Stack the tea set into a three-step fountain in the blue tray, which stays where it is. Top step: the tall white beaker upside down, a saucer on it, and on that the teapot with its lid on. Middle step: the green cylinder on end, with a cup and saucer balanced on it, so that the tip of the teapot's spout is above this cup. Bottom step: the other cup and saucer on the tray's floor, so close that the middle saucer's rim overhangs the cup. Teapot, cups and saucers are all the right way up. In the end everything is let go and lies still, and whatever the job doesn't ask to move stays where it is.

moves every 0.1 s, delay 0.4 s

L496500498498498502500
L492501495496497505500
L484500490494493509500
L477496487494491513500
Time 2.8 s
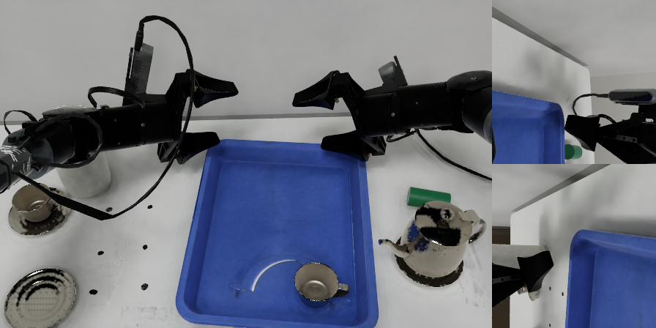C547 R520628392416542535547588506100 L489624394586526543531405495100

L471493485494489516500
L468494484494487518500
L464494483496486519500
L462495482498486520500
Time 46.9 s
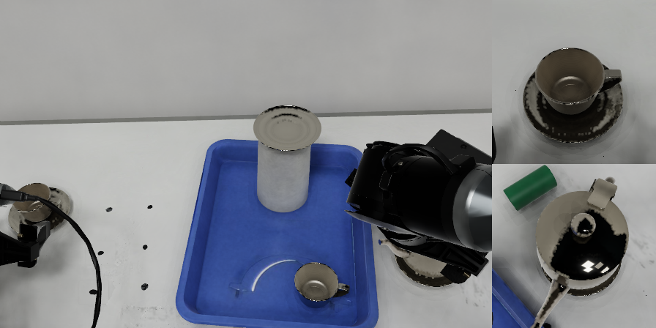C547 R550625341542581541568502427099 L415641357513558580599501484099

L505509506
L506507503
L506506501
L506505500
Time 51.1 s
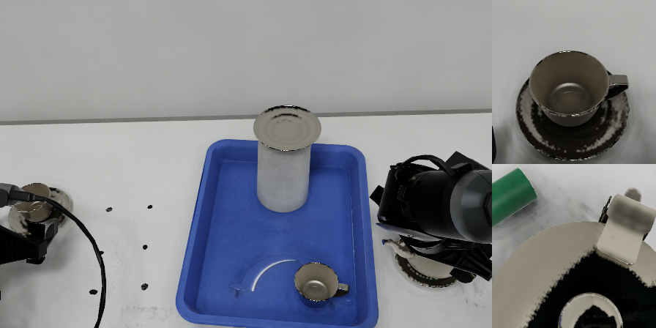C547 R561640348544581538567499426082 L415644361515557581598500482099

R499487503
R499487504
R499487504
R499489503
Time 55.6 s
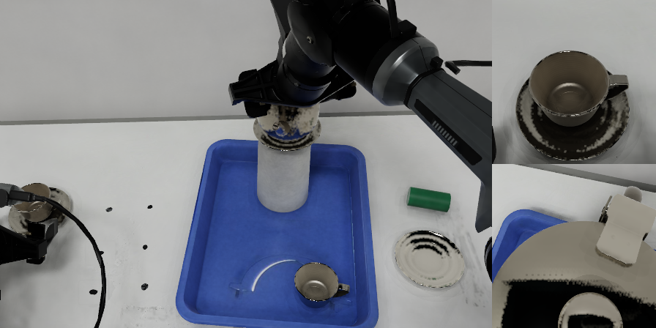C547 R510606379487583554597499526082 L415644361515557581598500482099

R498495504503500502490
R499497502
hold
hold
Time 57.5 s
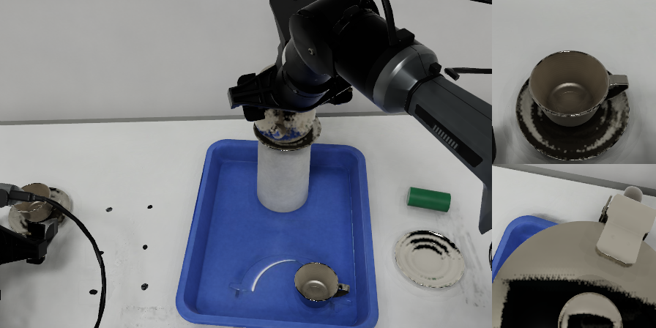C547 R510608380484581556597501526082 L415644361515557581598500482099

R501507500
R501507500
R501507499498500499519
R501507499498500499519
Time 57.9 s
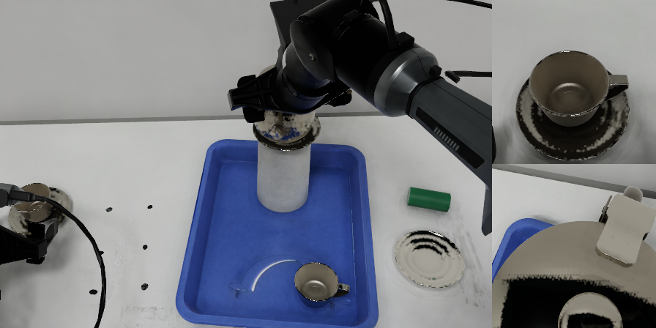C547 R509609381484580557597501526082 L415644361515557581598500482099

R501507499498500499514
R501507499
R501507499
R501506499
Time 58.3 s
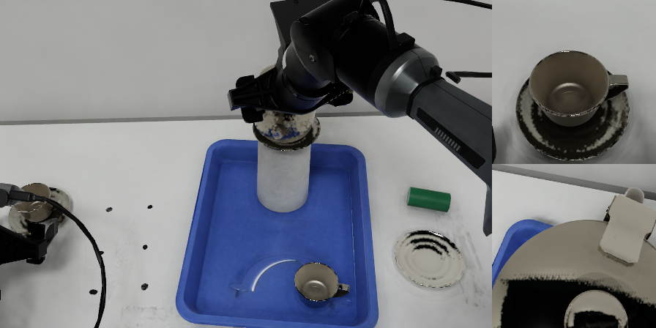C547 R509609381484580558597501526092 L415644361515557581598500482099

R501506500
R501506500
R501505499
R500502499
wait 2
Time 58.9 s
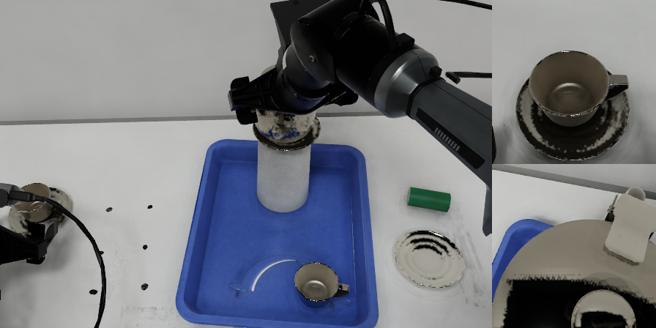C547 R510609381484580557597501526099 L415644361515557581598500482099

hold
hold
R500494497
R501489494
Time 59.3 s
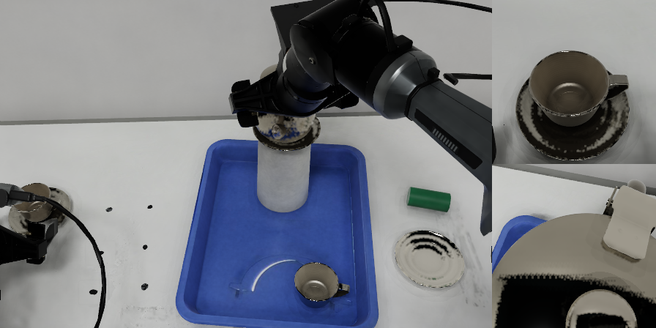C547 R510610381485581557597501526099 L415644361515557581598500482099

R502483491
R502477489
R503469483
R505464478
R507468478499503506500
R507475480497505511500
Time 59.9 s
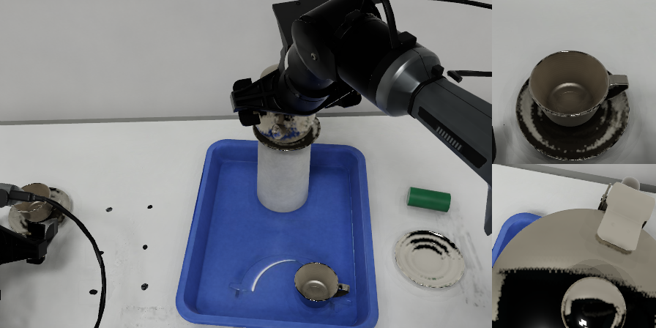C547 R511608380485581556597501525099 L415644361515557581598500482099

R508485484494509516500
R511491488492511519500
R515494491490514519500
R518495493490514519500
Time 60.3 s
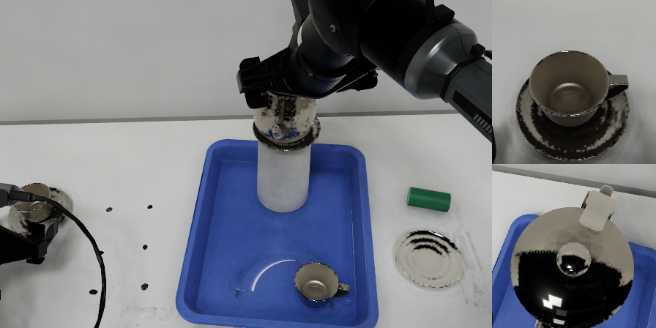C547 R513597374483581557597503524099 L415644361515557581598500482099

R519497493490515518500
R522500492489516517500
R523503493489516516500
R524504493489517515500
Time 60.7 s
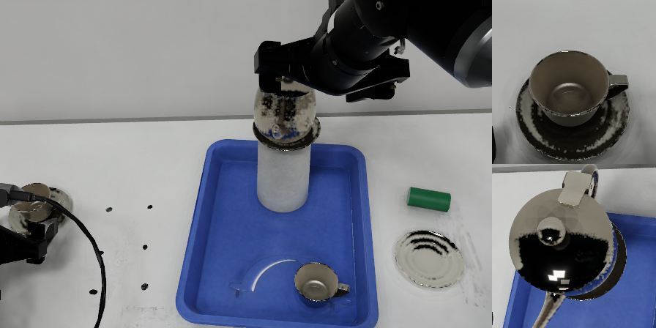C547 R517595370474582551596526508099 L415644361515557581598500482099

R526507494488517514500
R528509495488518514500
R530512495487518513491
R531514495486518512491
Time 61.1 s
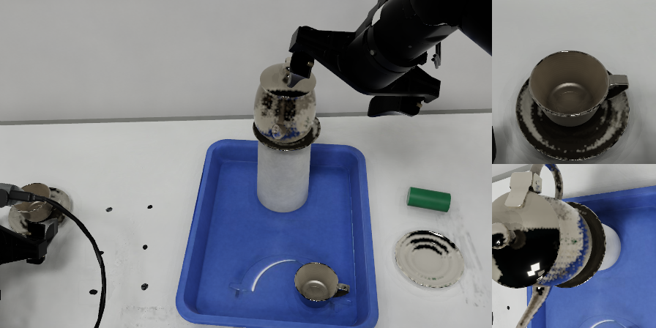C547 R524596369469583546591540490099 L415644361515557581598500482099

R531516495486518511488
R532518495486519510493
R532520495486519510490
R533522496486519510493
